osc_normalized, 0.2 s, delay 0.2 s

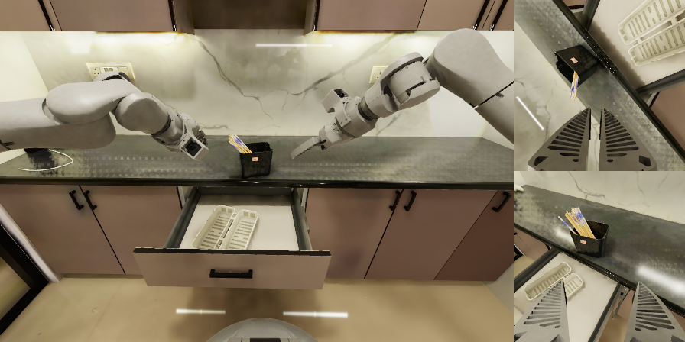R 510 -146 213, 61 34 -72, 49 -87 0, 119. L 510 209 229, 80 -11 -59, -39 65 -65, 17. Base. Camera -121 24 503, 86 0 -50, 1 -100 0

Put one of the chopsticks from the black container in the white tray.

[0.000, 0.000, 0.000, 0.000, 0.000, 0.000, -0.98, 0.000, -0.001, 0.002, 0.000, 0.000, 0.000, 0.72, 0.058, -0.016, -0.004]
